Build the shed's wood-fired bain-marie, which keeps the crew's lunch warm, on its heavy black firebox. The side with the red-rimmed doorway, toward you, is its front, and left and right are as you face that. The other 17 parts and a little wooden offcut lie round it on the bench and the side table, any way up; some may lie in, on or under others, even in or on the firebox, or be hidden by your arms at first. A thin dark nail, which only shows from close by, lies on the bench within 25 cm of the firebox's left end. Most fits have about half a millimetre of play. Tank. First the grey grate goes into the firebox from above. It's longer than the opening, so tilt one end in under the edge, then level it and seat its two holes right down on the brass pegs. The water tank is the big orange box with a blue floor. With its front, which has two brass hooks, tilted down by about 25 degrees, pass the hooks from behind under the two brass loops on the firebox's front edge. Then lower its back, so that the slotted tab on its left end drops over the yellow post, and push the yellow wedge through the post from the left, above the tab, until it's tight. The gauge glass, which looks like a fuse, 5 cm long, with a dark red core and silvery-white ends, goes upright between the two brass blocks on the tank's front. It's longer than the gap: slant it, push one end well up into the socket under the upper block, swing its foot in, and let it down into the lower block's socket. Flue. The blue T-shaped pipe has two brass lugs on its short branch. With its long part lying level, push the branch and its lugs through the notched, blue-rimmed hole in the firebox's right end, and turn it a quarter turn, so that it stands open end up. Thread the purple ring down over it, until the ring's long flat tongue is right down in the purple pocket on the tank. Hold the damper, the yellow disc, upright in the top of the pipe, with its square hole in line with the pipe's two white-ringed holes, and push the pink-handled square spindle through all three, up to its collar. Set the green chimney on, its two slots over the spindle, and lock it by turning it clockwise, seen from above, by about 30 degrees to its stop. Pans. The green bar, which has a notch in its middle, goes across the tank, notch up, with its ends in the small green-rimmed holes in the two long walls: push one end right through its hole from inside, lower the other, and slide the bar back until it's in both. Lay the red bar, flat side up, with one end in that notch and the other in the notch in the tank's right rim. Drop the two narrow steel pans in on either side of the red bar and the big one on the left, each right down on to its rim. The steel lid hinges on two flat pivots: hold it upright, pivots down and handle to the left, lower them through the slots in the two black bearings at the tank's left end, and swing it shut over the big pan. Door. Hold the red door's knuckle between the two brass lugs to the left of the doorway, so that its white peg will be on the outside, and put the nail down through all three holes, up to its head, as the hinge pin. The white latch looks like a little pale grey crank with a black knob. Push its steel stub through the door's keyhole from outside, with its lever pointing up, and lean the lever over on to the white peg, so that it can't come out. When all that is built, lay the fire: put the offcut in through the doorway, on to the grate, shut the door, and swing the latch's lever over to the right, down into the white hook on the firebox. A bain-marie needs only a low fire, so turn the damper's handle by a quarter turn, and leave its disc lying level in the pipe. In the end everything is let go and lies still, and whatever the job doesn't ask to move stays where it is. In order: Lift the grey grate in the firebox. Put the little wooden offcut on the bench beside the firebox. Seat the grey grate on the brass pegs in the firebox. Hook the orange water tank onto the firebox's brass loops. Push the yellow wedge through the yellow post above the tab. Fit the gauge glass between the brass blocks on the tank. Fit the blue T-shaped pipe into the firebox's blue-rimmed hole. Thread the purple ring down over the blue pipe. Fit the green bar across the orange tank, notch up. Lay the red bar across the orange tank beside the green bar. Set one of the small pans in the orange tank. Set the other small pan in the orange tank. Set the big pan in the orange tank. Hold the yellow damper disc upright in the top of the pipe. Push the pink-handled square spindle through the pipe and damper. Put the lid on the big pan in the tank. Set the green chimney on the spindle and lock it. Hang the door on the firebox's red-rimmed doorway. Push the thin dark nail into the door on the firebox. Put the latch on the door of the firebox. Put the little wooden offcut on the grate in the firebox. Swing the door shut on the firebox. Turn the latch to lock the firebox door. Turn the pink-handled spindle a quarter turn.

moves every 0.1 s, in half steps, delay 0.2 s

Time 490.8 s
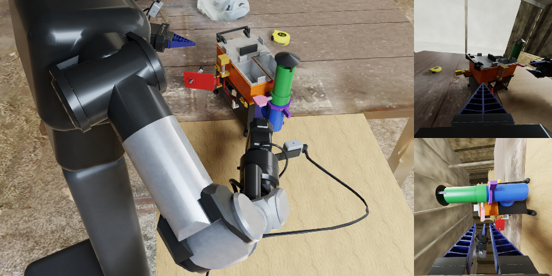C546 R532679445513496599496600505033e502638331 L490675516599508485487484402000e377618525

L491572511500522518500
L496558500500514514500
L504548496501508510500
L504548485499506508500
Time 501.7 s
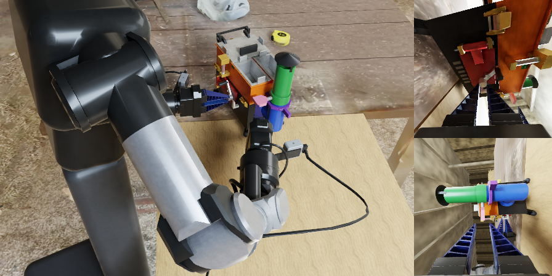C546 R532679445513496599496600505033e502638331 L517702484598500519503401483018e396662487

L500500500500500500506
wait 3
L500500500527500505500
L500500500552500510500
L500498502570498514500
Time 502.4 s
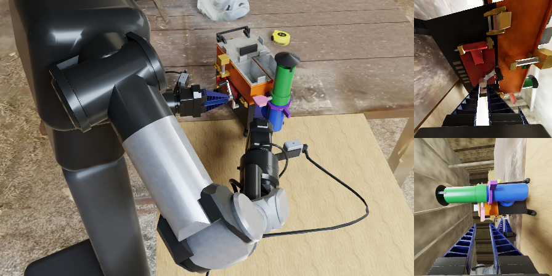C546 R532679445513496599496600505033e502638331 L517702484598500519504402479018e395662487

L500498502584498516500
L500498500591498518500
L500498500595500519500
L500496500597500519500
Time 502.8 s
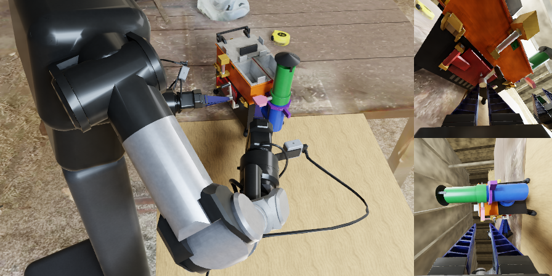C546 R532679445513496599496600505033e502638331 L517702484598500520514430429019e393663481

L500496500597498519506
L500496500593498517500
L500496500586498516500e503500473
L502498500576500515500e504500479
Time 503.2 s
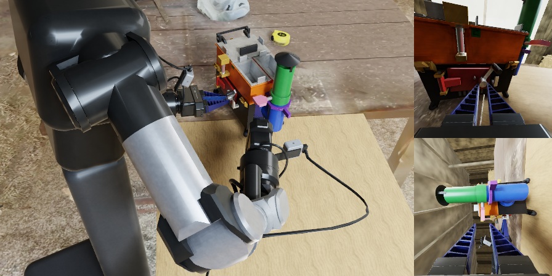C546 R532679445513496599496600505033e502638331 L517702484598500519519499402020e392663472

L502498500564500513500
L502498500554500510500
L502498498545500509500
L502498498541500507500
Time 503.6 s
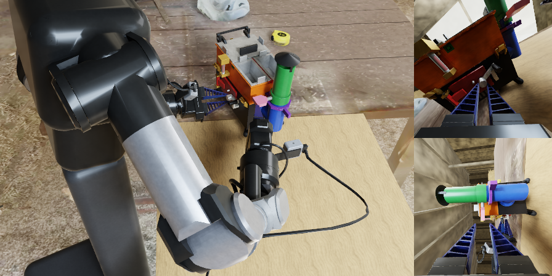C546 R532679445513496599496600505033e502638331 L517702484598500519517553417020e392663467

L502498498537498506500e508498465
L502498498525500505500e508498465
L502498498515500504500
L502498498508500501500
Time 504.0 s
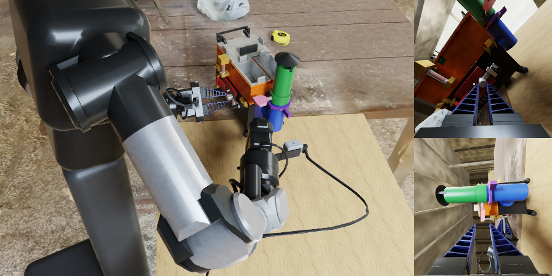C546 R532679445513496599496600505033e502638331 L517702484598499519513576436020e393663462

hold
hold
hold
hold
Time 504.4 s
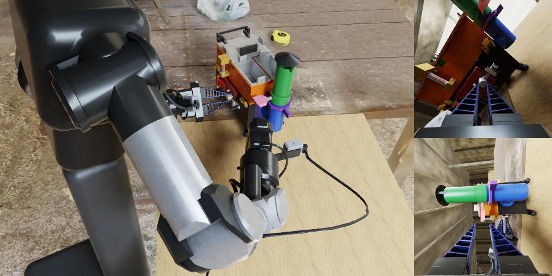C546 R532679445513496599496600505033e502638331 L517702484598500520512579440020e394663460

hold
hold
L502498498500500500514
L502498498500500500507
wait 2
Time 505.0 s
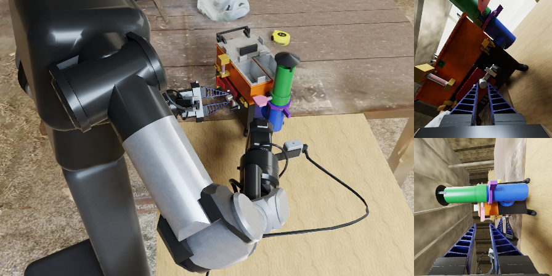C546 R532679445513496599496600505033e502638331 L517702484598499520512579440024e394663460

hold
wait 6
R501500510 L483500496
R502500520 L467500492
R505498524 L455504491
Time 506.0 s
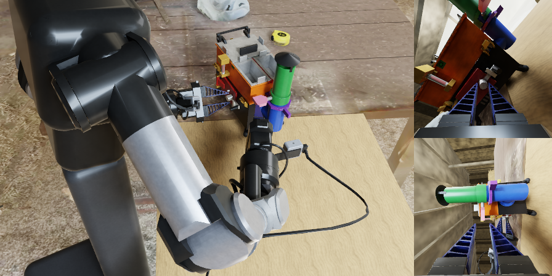C546 R532679445513496599496600505033e502638331 L517701484598499520513579440027e393663460

R504500518 L457502493
R502500514 L465502492e477486478
R502502514500498502500 L471500493e483488478
R502500514 L474500503
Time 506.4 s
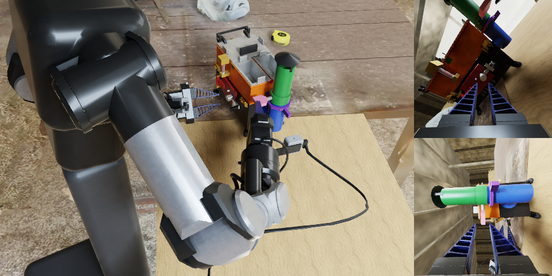C546 R532678449513496599496600505033e503639333 L509702482598499519512579440027e388660458

R501500512 L480500502
R501500510 L484502500
R501500508 L488502499
R501500508 L494502499
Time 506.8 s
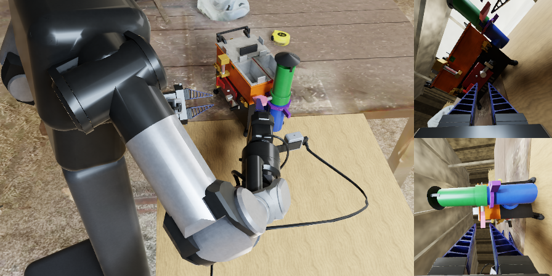C546 R533678451513496599495600505033e504640335 L505701481598499520513579440027e385659456

R501500510
R501500512
R501500512 L498500500
R501500508
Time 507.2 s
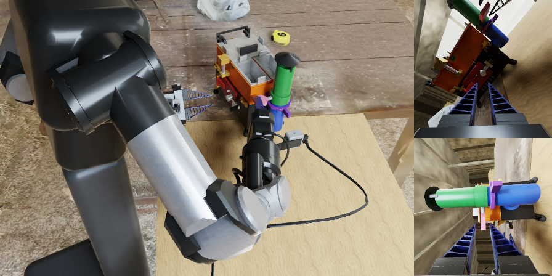C546 R533678453513496599495600505033e504640336 L503702481598499520513579440027e384658456

hold
hold
hold
hold
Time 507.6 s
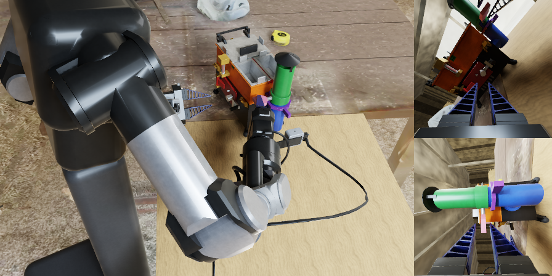C546 R533678454513496599495600505033e505640336 L503702481598499520513579440027e384658456

R500500500500500500494
R500500500502500500494
R500500500502500500489
R500500500500500500489
R500500500500500500489
R500500500500500500490
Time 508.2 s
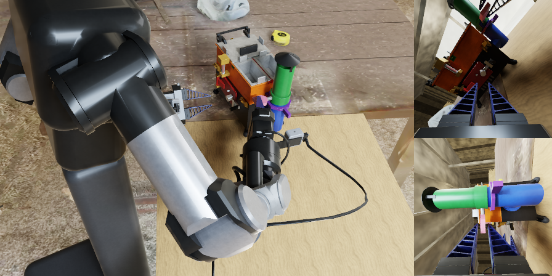C546 R533678454513495599495600505022e505641337 L503702481598499520513579440027e384658456

R500500500500500500492
R500498500500500500494
R500498500500500500495
R500500500500500500495
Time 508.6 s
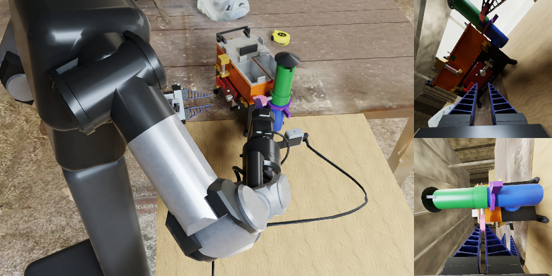C546 R533678454513495599495600505010e505641337 L503702481598499520513579440027e384658456

R500500500500500500495
R500498500500500500504
R500498500
R500498500
R500500500
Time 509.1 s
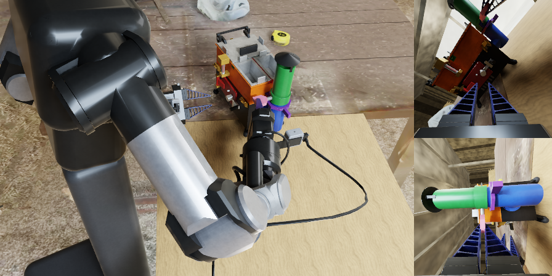C546 R533678454513495599495600505010e505640336 L503702481598499520513579440027e384658456

R500500500485500494500
R500500500472500487500
R500498500468498486500
R500498500466498486500
R500500500466498486500
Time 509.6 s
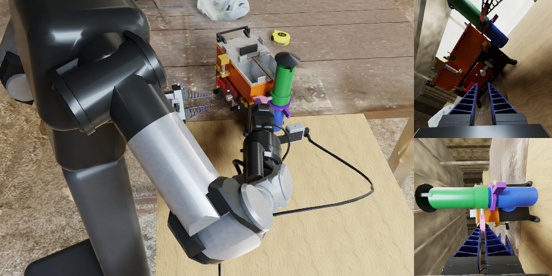C546 R533679455513505599499600495010e506637334 L503702481598499520513579440027e384658456

R500500500468500486500
R500500500466500486500
R500500498466498486500
R500500498466498486500
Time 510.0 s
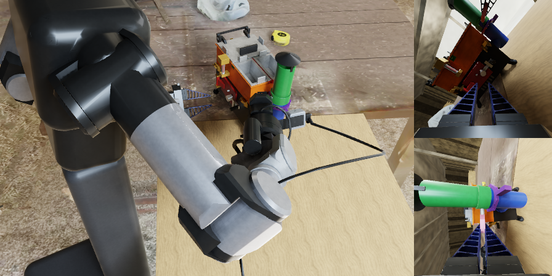C546 R534679455514528595510595471010e512626330 L503702481598499520513579440027e384658456

R500500500466498486500
R500500500466498484500
R500500498466498484500
R498500498466498486500
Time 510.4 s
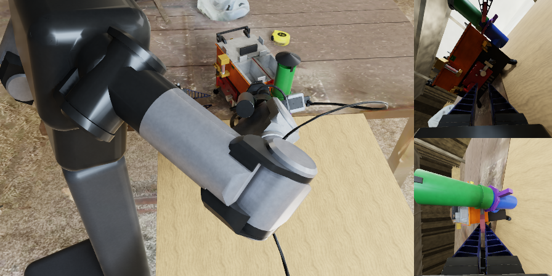C546 R534679454518552584520581445010e521613335 L503702481598499520513579440027e384658456

R500500500466498486500
R500500500468498486500e526486551
R500500500468498486500e523492556
R500500500466500486500
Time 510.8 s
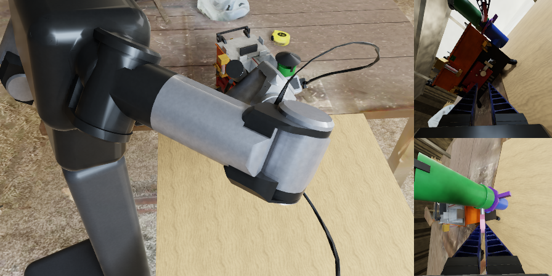C546 R534680454524569568529562427010e528605345 L503702481598499520513579440027e384658456

R500500500466500484500
R500500500466498486500
R500500500466498486500
R502500500468498486500
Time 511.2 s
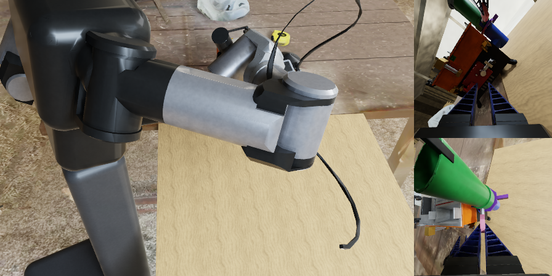C546 R534680454532581550534539415010e533603359 L503702481598499520513579440027e384658456

R502500500468498486500
R502500500466500486500
R500500500466500486500e490502588
R502500500481500492500e493508547
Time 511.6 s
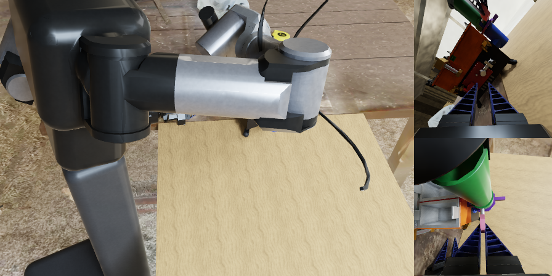C546 R534680453539586532538517409010e534600374 L503702481598499520513579440027e384658456

hold
hold
hold
hold
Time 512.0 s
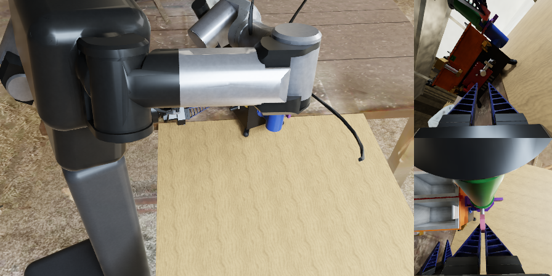C546 R534680453544588519538501408010e533600385 L503702481598499520513579440027e384658456

hold
hold
R502500502
hold
R500500500
hold
R498500500
R496498498
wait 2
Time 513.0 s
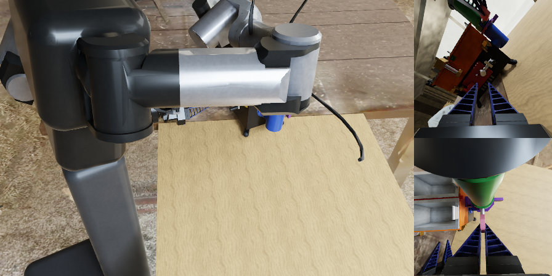C546 R534680453544588519538501408010e533600385 L503702481598499520513579440027e384658456

hold
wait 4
R500500500500500500521
R500500500500500500521
R500500502500500500513
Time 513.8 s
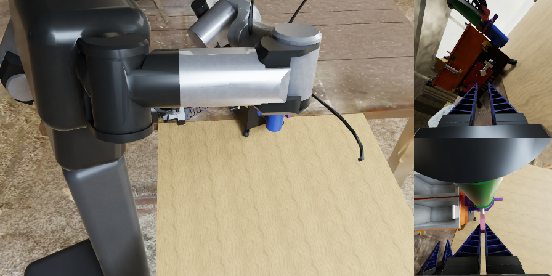C546 R534680453544588519538501408013e533600385 L503702481598499520513579440027e384658456

hold
hold
hold
hold
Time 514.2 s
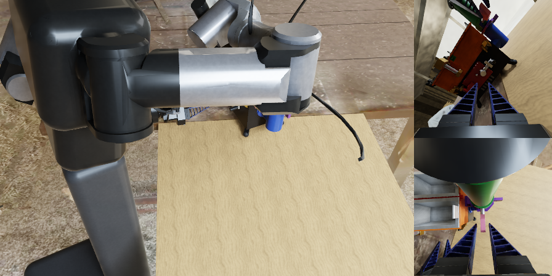C546 R534680453544588519538500408030e533600385 L503702481598499520513579440027e384658456

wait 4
R491480495
R481460490
R471438489
R464426488
R471434491
R477446493
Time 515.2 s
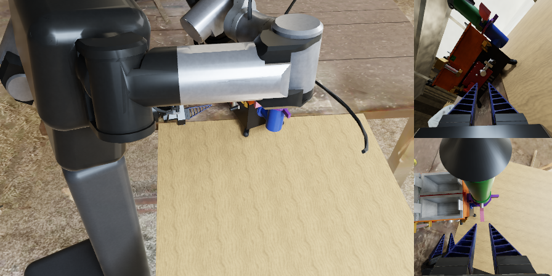C546 R529671451544588518538500407030e533596385 L503702481598499520513579440027e384658456

R487472495
R496492500e498474500
Re498480498
hold
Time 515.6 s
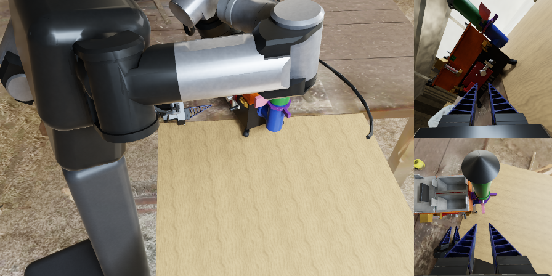C546 R525662450544588519538500408030e533590385 L503702481598499520513579440027e384658456

hold
hold
hold
hold
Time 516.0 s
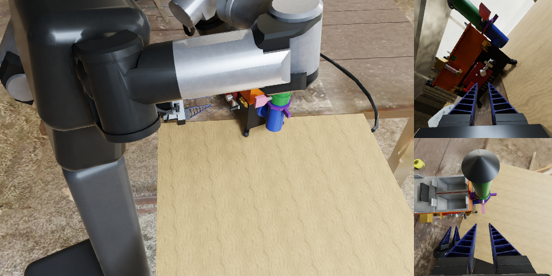C546 R525662450544588519538501408030e533588386 L503702481598499520513579440027e384658456

hold
hold
hold
hold
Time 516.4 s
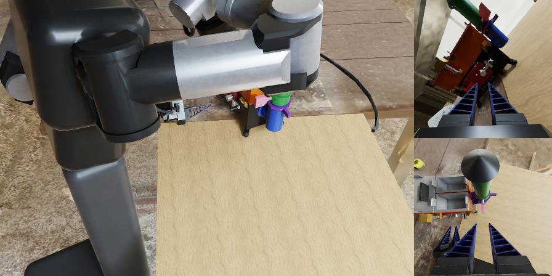C546 R525662449544588519538500408030e533588385 L503702481598499520513579440027e384658456

hold
hold
hold
hold
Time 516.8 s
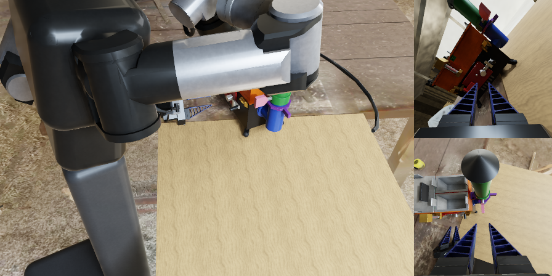C546 R525662449544588519538500408030e533588385 L503702481598499520513579440027e384658456

done
